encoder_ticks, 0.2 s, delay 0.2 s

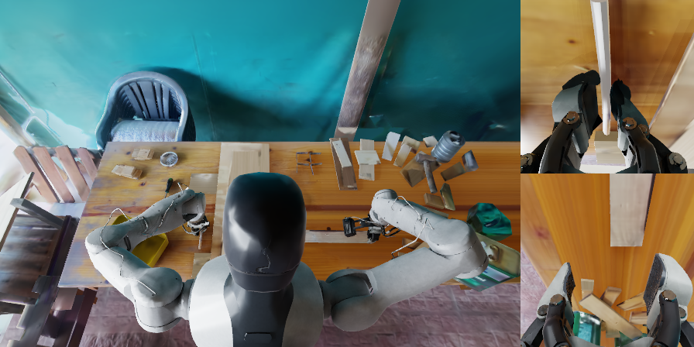R joints -105 38 77 -108 -44 -43 16, 314 -458 114, 0 -2 -100, 100 -2 0, 74. L joints 23 -40 -7 -98 3 47 -66, 370 244 18, -1 0 -100, 3 -100 0, 9. Camera -157 3 1263, 55 -2 -83, -1 -100 1
854,2475,2919,816,1552,1554,2227,74,2310,1598,1971,928,2079,2583,1296,9

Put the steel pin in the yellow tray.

883,2532,2882,786,1571,1574,2194,74,2211,1683,1951,830,2069,2633,1188,0
